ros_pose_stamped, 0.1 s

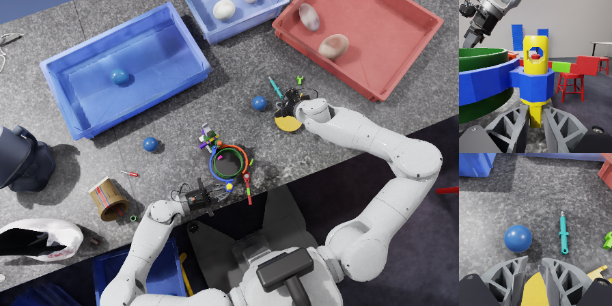R 546 -315 149, 63 7 -77, 10 -99 0, 18. L 324 21 119, -7 -99 -14, -100 7 -2, 11. Camera 191 77 1257, 22 -10 -97, -41 -91 0
right_pose: {position: {x: 0.5462, y: -0.3150, z: 0.1492}, orientation: {x: -0.940, y: -0.048, z: -0.337, w: 0.019}}
right_gripper: {position: 0.0176}
left_pose: {position: {x: 0.3236, y: 0.0212, z: 0.1187}, orientation: {x: 0.509, y: -0.558, z: 0.452, w: 0.474}}
left_gripper: {position: 0.0107}

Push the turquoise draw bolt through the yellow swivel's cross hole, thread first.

right_pose: {position: {x: 0.5533, y: -0.3375, z: 0.1171}, orientation: {x: -0.942, y: -0.042, z: -0.331, w: 0.015}}
right_gripper: {position: 0.0170}
left_pose: {position: {x: 0.3235, y: 0.0212, z: 0.1187}, orientation: {x: 0.509, y: -0.559, z: 0.452, w: 0.474}}
left_gripper: {position: 0.0000}
